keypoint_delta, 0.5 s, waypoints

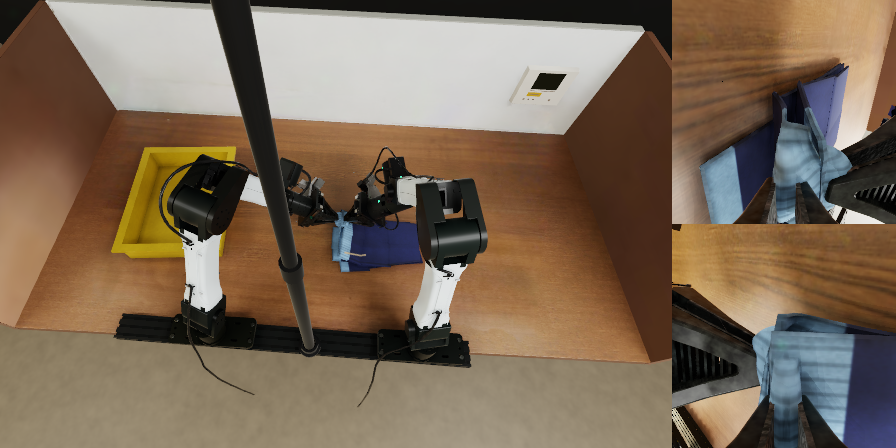R 49 843 514, -71 70 10, 70 71 2, 11. L 10 856 523, 85 52 -4, 52 -85 5, 11. Camera 912, 1 86 51, 100 -2 0

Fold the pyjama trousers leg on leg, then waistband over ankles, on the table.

R496507498513514495497497493 L494512494489520498499499498
